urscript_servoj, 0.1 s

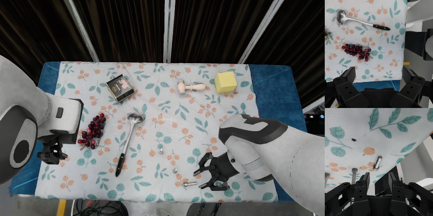R joints 30 7 -30 -159 52 125 -25, 257 -143 63, -34 61 -72, -91 -42 7, 36. L joints 1 -40 -1 -154 0 113 45, 325 251 308, -3 1 -100, -100 0 3, 85. Camera 192 -3 869, 38 1 -92, 4 -100 1
servoj([0.5229, 0.1183, -0.5277, -2.7763, 0.9114, 2.1814, -0.4441]) # right
rq_move(147) # right
servoj([0.0092, -0.7023, -0.0116, -2.6920, 0.0032, 1.9656, 0.7862]) # left
rq_move(0) # left

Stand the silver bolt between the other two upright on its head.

servoj([0.5204, 0.1495, -0.5101, -2.7745, 0.9637, 2.1874, -0.5179]) # right
rq_move(148) # right
